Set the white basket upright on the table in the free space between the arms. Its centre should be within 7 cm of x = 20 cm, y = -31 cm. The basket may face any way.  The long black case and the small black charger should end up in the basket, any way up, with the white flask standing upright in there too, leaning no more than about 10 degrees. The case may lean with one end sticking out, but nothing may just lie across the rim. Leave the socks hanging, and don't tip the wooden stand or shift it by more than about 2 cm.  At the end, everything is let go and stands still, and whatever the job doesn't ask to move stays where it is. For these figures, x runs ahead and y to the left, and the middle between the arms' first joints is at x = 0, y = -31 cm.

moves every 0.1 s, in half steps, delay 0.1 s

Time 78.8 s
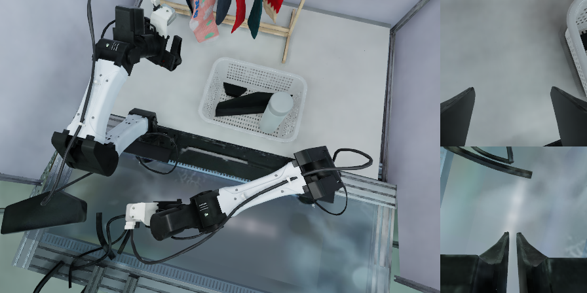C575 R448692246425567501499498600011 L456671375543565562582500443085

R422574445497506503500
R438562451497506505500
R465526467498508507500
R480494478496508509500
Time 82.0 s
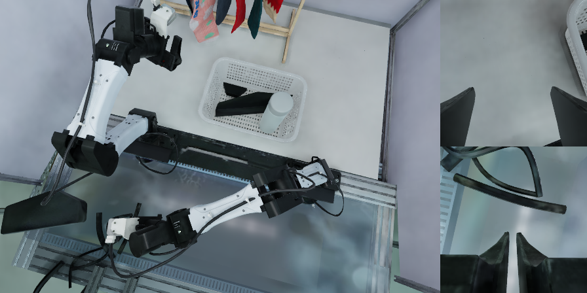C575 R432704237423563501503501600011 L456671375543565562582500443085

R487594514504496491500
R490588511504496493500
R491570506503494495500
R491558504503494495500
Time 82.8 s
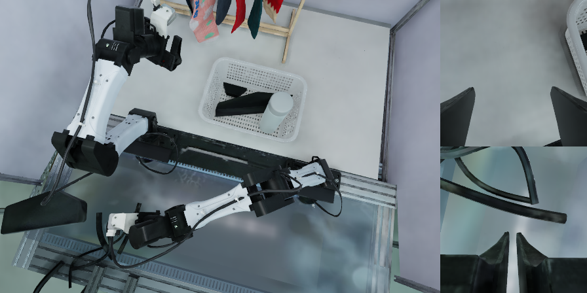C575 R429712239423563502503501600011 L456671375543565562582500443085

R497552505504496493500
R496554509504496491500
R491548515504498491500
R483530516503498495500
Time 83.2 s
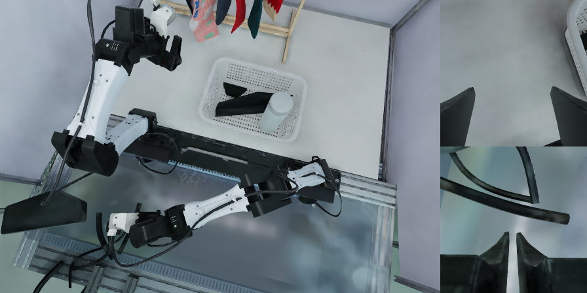C575 R429716240424565502502500600011 L456671375543565562582500443085

R477516516
R479514515
R481522515501496496500
R485528516502496491500
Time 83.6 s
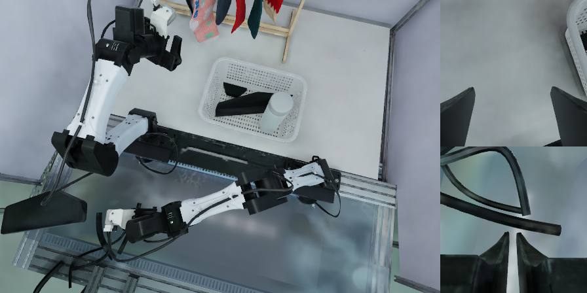C575 R425715243422563502503500600011 L456671375543565562582500443085

R488532517502496491500
R488532517504496491500
R490530517502496491500
R487530516502496491500
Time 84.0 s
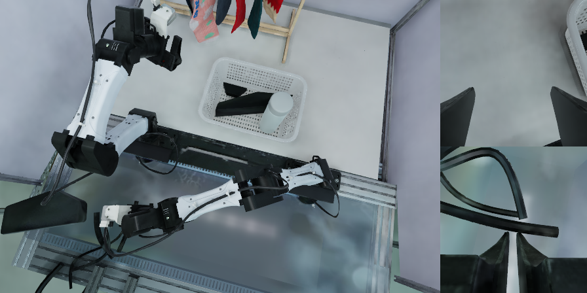C575 R422715245422563502503501600011 L456671375543565562582500443085

R491530515502496491500
R493528512502496491500
R500530506504496491500
R503528503502496491500
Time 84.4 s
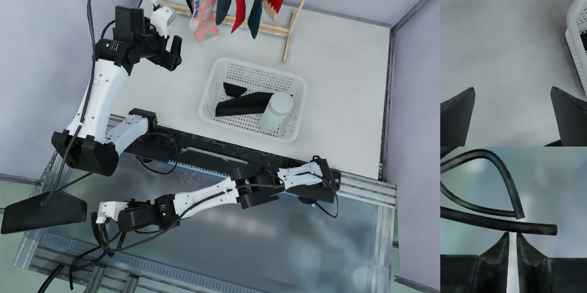C575 R420715247423563501503501600011 L456671375543565562582500443085

R504530501502498493500
R504530501502498493500
R504530501502498493500
R504530501502498493500
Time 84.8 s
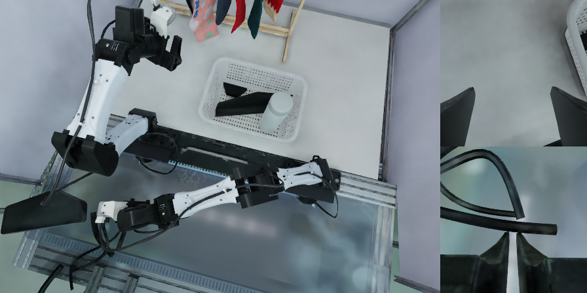C575 R420715247423564501502501600011 L456671375543565562582500443085

R504526501502498493500
R504518499500498494500
R502506500
R504506501
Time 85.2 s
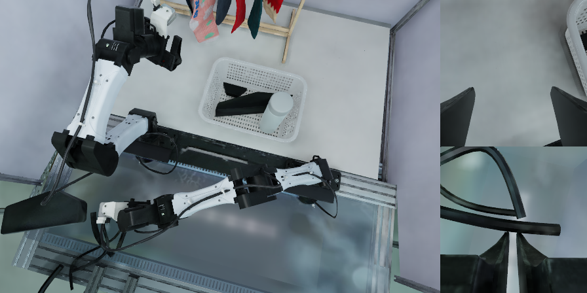C575 R420718247424565501501500600011 L456671375543565562582500443085

R504506501
R504506501
R504506501
R504506501
R504506501
R502506501
R502506501
R502506501
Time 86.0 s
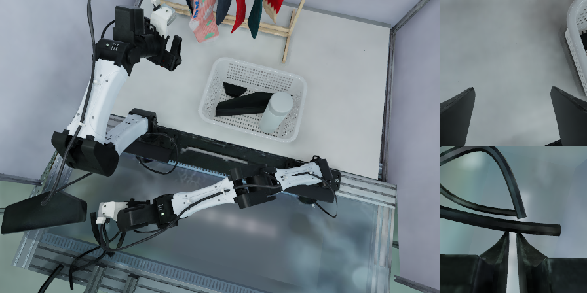C575 R420718247424565501501500600011 L456671375543565562582500443085

R502506501
R502506501
R516492500
R531476499
R554450501502500500500
R575424504
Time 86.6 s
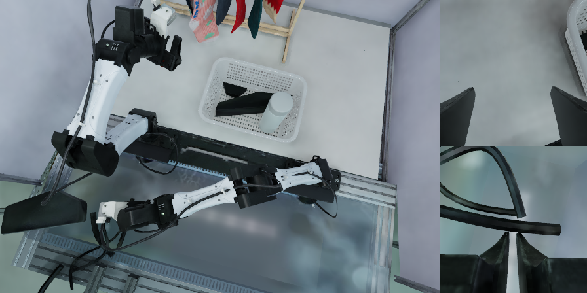C575 R421718248425566501501500600011 L456671375543565562582500443085

R589388511501500504515
R586354514499498511515
R587320518497498521528
R587302520497496528518
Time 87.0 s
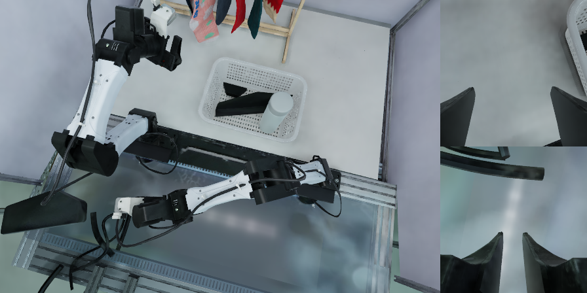C575 R437713252431572502501498600027 L456671375543565562582500443085

R603314526497494528529
R615336531496494524518
R630372534497494519531
R639394536498494517520
